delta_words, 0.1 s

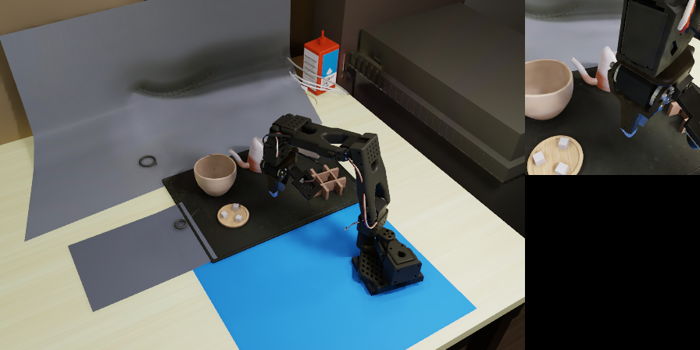R 23 703 751, -3 100 4, 63 -1 78, 16. Camera 758, 0 66 75, 100 0 0

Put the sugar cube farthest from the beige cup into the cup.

R left 27 down 2 near 17 tipaway 1 ccw 6 tipleft 1 open 1
